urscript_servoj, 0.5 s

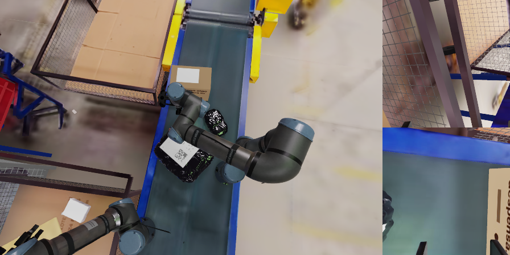R joints -64 -83 -116 -65 80 -28, 478 -267 596, 16 -11 -98, 79 -58 20, 61. L joints -5 -121 -89 -109 56 71, 325 727 500, 49 -69 -53, 22 -49 84, 87. Camera 103 -99 1594, 22 -14 -97, -54 -84 0
servoj([-1.1117, -1.4558, -2.0292, -1.1358, 1.3980, -0.4917]) # right
rq_move(78) # right
servoj([-0.0938, -2.1192, -1.5600, -1.9066, 0.9826, 1.2380]) # left
rq_move(2) # left

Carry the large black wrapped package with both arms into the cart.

rq_move(80) # right
servoj([-0.2332, -1.5142, -2.2563, -1.5113, 1.0403, 1.2666]) # left
rq_move(1) # left
